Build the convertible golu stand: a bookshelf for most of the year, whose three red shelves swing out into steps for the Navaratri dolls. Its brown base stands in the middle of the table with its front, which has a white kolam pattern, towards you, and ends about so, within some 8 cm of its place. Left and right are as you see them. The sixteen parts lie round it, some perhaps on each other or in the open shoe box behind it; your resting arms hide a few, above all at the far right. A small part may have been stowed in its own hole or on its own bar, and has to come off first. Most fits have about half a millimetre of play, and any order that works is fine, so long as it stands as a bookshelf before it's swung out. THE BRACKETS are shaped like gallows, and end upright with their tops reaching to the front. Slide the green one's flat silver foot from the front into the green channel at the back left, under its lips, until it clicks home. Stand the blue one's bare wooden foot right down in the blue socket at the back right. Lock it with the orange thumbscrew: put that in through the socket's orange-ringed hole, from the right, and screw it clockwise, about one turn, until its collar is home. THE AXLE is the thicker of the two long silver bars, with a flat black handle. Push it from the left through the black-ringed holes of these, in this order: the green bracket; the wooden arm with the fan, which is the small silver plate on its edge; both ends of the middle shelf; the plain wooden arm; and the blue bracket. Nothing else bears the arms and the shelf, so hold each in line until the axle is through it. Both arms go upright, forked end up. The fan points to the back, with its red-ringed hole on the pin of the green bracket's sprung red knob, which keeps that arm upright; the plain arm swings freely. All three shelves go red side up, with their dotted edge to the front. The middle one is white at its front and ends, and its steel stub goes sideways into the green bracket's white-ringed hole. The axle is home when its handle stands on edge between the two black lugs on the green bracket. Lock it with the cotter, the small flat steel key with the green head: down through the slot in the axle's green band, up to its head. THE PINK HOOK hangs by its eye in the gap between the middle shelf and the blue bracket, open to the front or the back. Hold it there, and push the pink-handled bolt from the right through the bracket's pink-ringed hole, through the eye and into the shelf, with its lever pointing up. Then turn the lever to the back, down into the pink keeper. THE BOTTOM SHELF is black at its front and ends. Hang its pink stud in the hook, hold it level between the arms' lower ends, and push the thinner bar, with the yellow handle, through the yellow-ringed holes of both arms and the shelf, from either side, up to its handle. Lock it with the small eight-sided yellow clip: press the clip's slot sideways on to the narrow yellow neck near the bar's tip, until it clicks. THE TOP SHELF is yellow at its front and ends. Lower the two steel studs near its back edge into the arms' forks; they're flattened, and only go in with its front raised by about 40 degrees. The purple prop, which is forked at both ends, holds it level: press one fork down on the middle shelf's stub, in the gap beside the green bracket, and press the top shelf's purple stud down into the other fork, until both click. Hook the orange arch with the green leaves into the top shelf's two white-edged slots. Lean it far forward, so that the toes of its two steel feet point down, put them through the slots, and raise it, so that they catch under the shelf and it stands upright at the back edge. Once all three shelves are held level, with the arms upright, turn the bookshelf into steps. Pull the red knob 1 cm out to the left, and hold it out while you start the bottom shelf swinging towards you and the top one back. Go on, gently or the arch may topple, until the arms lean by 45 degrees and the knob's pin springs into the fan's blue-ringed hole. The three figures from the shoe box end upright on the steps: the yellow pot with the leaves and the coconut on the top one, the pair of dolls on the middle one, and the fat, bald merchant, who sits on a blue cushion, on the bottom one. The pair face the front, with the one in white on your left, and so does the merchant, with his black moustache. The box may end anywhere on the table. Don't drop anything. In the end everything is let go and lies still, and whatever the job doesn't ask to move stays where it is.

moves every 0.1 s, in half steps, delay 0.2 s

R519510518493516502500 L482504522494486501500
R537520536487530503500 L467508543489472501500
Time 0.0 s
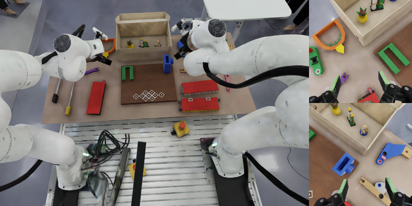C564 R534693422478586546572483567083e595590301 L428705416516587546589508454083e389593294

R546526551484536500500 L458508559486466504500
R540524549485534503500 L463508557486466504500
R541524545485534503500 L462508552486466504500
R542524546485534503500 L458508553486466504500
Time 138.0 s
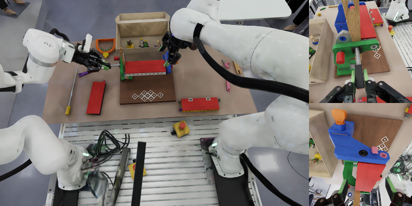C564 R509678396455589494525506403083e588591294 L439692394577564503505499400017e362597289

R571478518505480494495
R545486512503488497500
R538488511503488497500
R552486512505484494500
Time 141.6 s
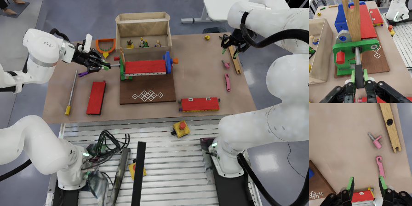C564 R598697418488599492596509475058e595590310 L439692395577564503505499400017e362597289

R558550517506480492500
R538538514504488495500
R533530514504488495500
R544532513505484497500
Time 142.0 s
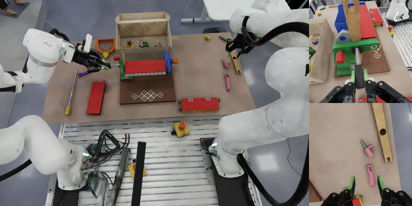C564 R607704420493600494599506486053e596590315 L439692395577564503505499400017e362597289

R557548516505482494500
R539536512504488495500
R524522512503490497495
R525518511503490497495
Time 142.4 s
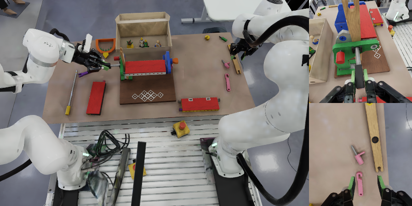C564 R616711422496600496600504497053e597591320 L439692395577564503505499400017e362597289

R531526510503492497500
R524524509503492497500
R516514508503494497500
R513510506503496497500
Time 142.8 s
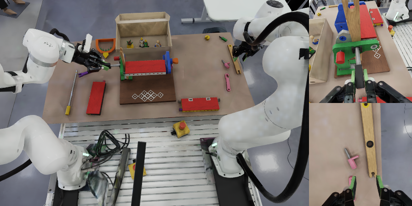C564 R620715423498600498600503503048e597592323 L439692394577564503505499400017e362597289

R513512506501496498500
R513514506501496498500
R515512507501496498500
R512510507501496498500
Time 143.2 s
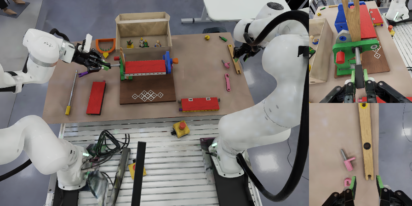C564 R623717424499600499600501507048e598592325 L439692394577564503505499400017e362597289

R508506506
R503504505
R501502506
R499502504
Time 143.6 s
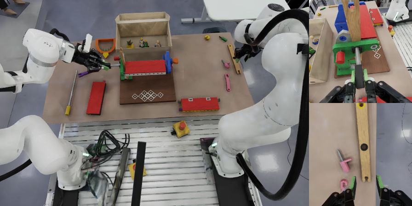C564 R625718424499600499600501508048e598592326 L439692394577564503505499400017e362597289

R499502504
R499502504
R500502503
hold
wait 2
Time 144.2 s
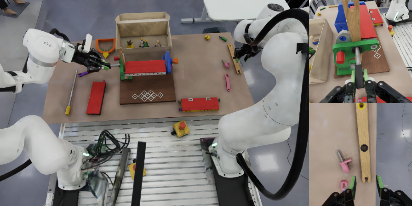C564 R625719425499600499600501509048e598593327 L439692395577564503505499400017e362597289

R500524500
R500542500
R500546500501500498500
R500530500
R498520499
R500522497
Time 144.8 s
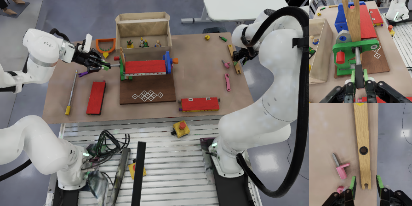C564 R625726425500600500600500508048e598594331 L439692395577564503505499400017e362597289

R500522500
R498512499
R498510499
R498512499
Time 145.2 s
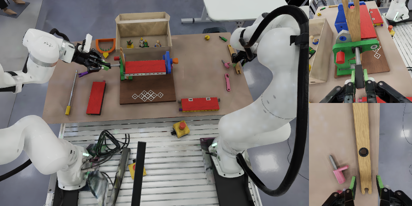C564 R625730425500600500600500508048e598595334 L439692395577564503505499400017e362597289

R500516500
R500516500
R500508500
R498504499502498501460
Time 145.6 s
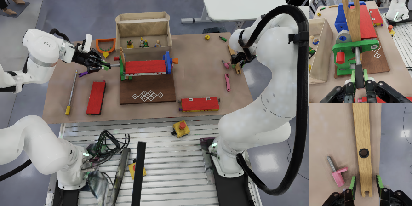C564 R625732425500600500600500508048e598595335 L439692395577564503505499400017e362597289

R498500499502498501460
R500500497500500500460
R501498498500500500464
R501500498500500500473
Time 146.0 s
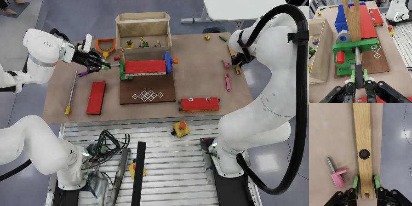C564 R625733425499600500600500509032e598596336 L439692395577564503505499400017e362597289

R500500497500500500474
R498500499500500500474
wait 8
R493454499499502502490
R486410498495504503490
R458396494485512511490
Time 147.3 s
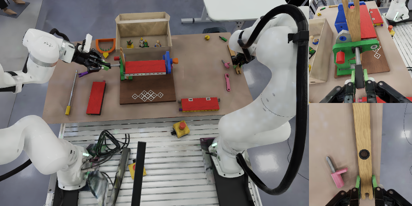C564 R625732425499600500600500509027e598595335 L439692395577564503505499400017e362597289

R439422488477520518490
R428450492475522521490
R430444496476520522490
R431438492476520522490
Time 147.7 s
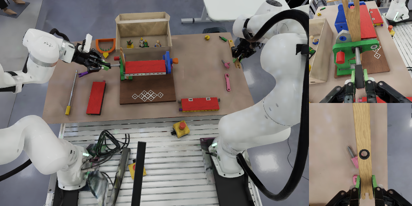C564 R615715422490599490600509497027e597592326 L439692395577564503505499400017e362597289

R431440492476522522490
R430444494478522520490
R430442494478520520490
R428440492478520520490
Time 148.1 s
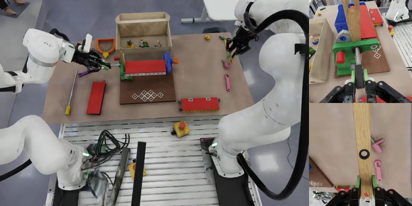C564 R601703420473593476595522479027e596593327 L439692394577564503505499400017e362597289

R428440492476520522490
R431440495476522522490
R431440495475522521490
R429440495478520520490
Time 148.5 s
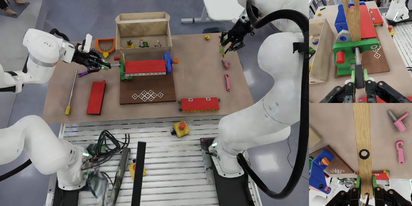C564 R586692417455583467586530460027e596593329 L439692394577564503505499400017e362597289

R427440494478520520490
R428440492478522520490
R431438492476522522490
R430436491479522522490
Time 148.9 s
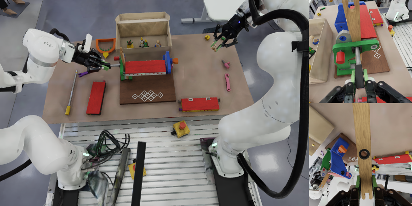C564 R572680415439569462574533441027e596593329 L439692395577564503505499400017e362597289

R428438492479520522490
R428438489479522522490
R430438491476522522490
R430440491478522520490
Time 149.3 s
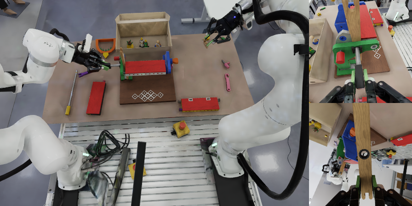C564 R557668413424553463558531425027e596592327 L439692395577564503505499400017e362597289

R427438491478522520490
R427438491479522522490
R430440491479522522490
R430442491478522520490
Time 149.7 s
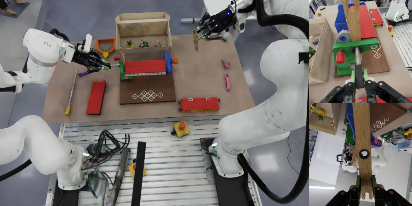C564 R543655411412535468541524412027e595591321 L439692395577564503505499400017e362597289

R425444493478524520490
R430456494481522520490
R439470496483518517490
R449480499487514513490
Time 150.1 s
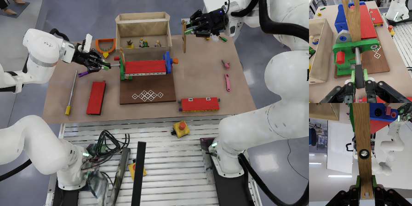C564 R528644408404517478524513404027e595590312 L439692394577564503505499400017e362597289

R457486501491512511490
R466490500492510509490
R473494501494508508490
R477494502496506507490
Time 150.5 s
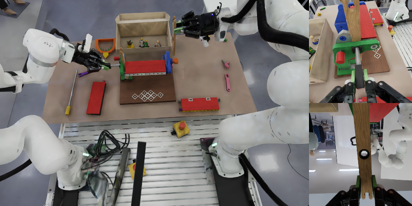C564 R518641408401507487514505401027e594590307 L439692394577564503505499400017e362597289

R482492500498506506490
R484492500498506506490
R483492499496504505490
R483492502496504505490
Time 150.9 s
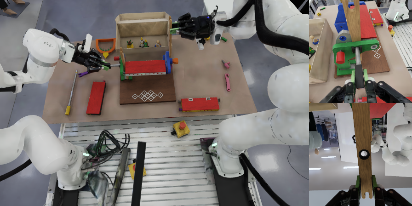C564 R514642408400503491509502400027e594590305 L439692394577564503505499400017e362597289

R483492502498504506490
R489494501
R494494501
R499494502
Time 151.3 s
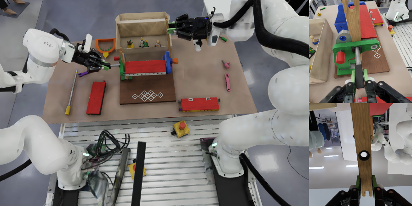C564 R512641407400501493507500400027e594590304 L439692394577564503505499400017e362597289

R499494502
R499496502
hold
hold
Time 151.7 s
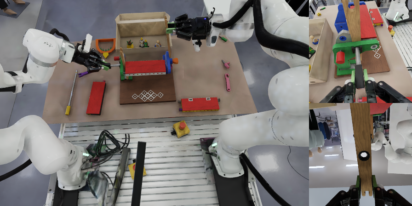C564 R511641407400500493507500400027e594590304 L439692394577564503505499400017e362597289

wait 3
R500498500498500514490
R500496500496500530490
R500504500498500524490
R502506501499500507490
R498492499
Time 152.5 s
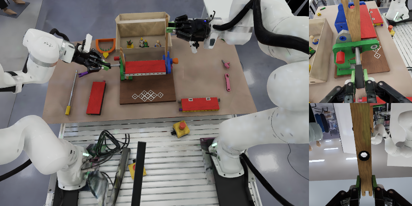C564 R511640407401488494506499400027e594590307 L439692394577564503505499400017e362597289

R500496497
R500504497
hold
hold
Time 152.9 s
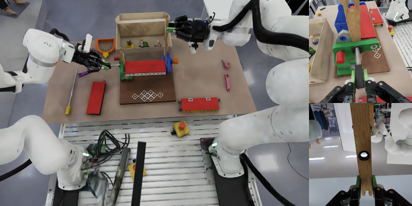C564 R511640408401486494506499400027e594590309 L439692394577564503505499400017e362597289

hold
R500506500
R500512500
R502514501
R502514501
R500512500
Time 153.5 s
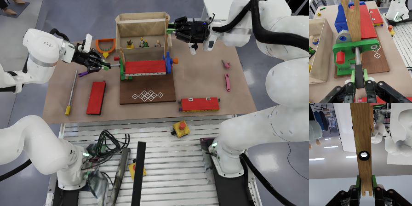C564 R511642407401487494506499400027e594590309 L439692394577564503505499400017e362597289

R501512498
R501514498
R503514500
R503514500
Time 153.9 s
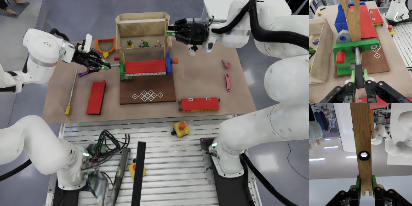C564 R511644408401487494506499400027e593590311 L439692394577564503505499400017e362597289

R503512500
R501512498
R501512498
R503514500
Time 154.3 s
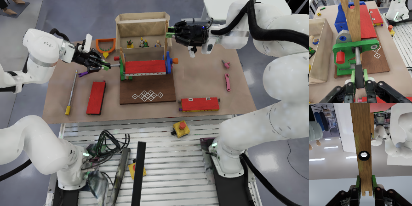C564 R511647408401487494506499400027e593590313 L439692394577564503505499400017e362597289

R503514500
R503512500
R503512500
R504512498
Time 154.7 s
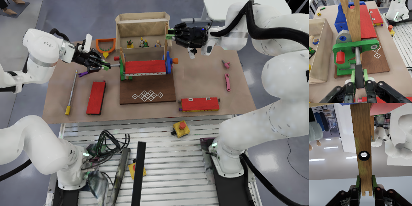C564 R511650408401487494506499400027e593590314 L439692394577564503505499400017e362597289

R504512498
R504512498
R504514498
R504514498
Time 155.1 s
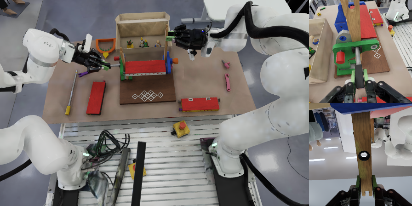C564 R511652408401487494506499400027e593590316 L439692394577564503505499400017e362597289

R504514498
R504512501
R506512499
R504512495
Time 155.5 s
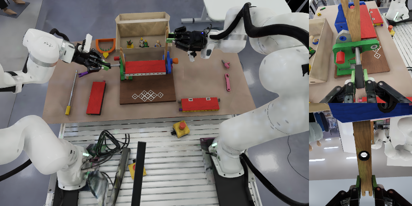C564 R512655408401487494506499400027e592591318 L439692394577564503505499400017e362597289

R504512493
R504510493
R502508491
R502506488
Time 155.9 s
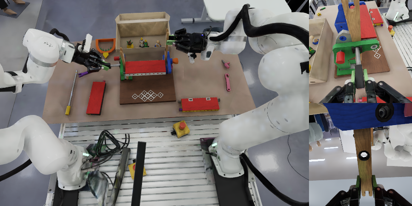C564 R512657407401487494506499400027e592591319 L439692394577564503505499400017e362597289

R503506487
R503506487
R503506487
R503506487
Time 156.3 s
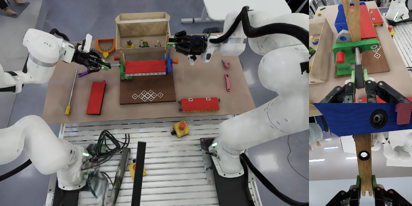C564 R512659405401487494507499400027e592591318 L439692394577564503505499400017e362597289

R503504487
R503504484
R503504487
R503506487
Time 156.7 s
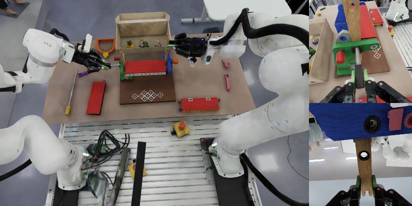C564 R512660403401487494507499400027e592591318 L439692394577564503505499400017e362597289

R502508488
R502508488
R501510493
R501510496
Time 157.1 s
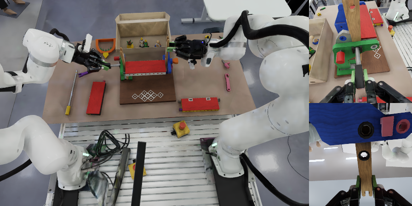C564 R513662401401487494507499400027e592591317 L439692394577564503505499400017e362597289

R501512498
R501514498
R501514498
R501512498
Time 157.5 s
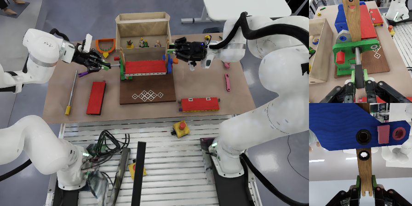C564 R513664400401487494506499400027e592591318 L439692394577564503505499400017e362597289

R501512498
R501512498
R501512496
R501514496
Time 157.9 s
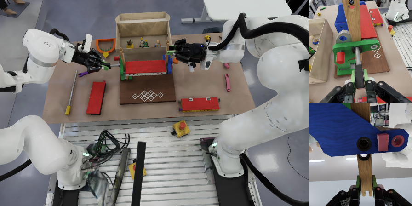C564 R513667400401487494506499400027e592591320 L439692394577564503505499400017e362597289

R500514497
R501512498
R501512498
R501512498
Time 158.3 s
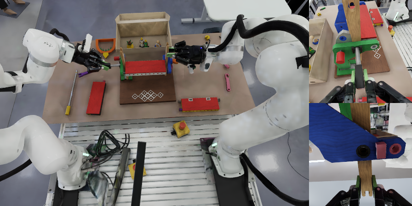C564 R513670400401487494506499400027e591591322 L439692394577564503505499400017e362597289

R501512498
R501512498
R501512498500500503490
R501512498
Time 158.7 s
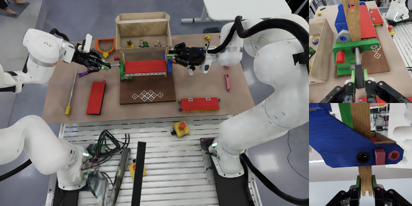C564 R513672399401487494506499400027e591592324 L439692394577564503505499400017e362597289

R500508500
hold
R499496502
hold
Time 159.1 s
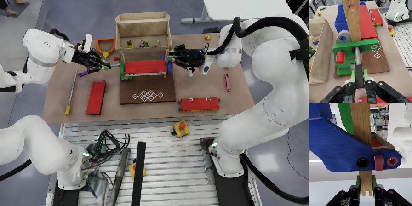C564 R513675399401486494506499400027e591592327 L439692394577564503505499400017e362597289

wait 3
R501496498 L504500501
R501494498 L507500501
R501496498 L512500502
L513500500
R500500500 L513500500
R499498502 L513502500500498497490
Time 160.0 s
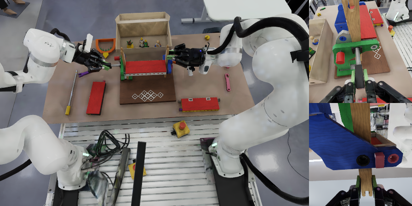C564 R513673399401486494506499400027e591592326 L440692395577564503505499400017e362597289

R499496504 L516502500
R499494504 L520502501
R499496502 L523500501
L524500502
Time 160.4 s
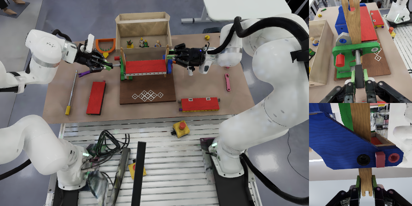C564 R513673400401486494506499400027e591592326 L442692395577563504506499400017e363597290

L524500502
L523498504
L524498502
L523498504
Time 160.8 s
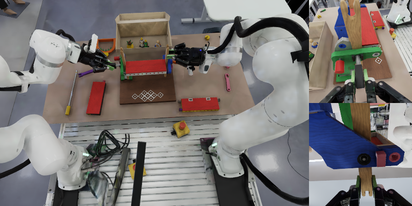C564 R513673400401486494506499400027e591592326 L446693395577563504506499400017e364597291

L522498502
L520498504
L516498503
L516498503
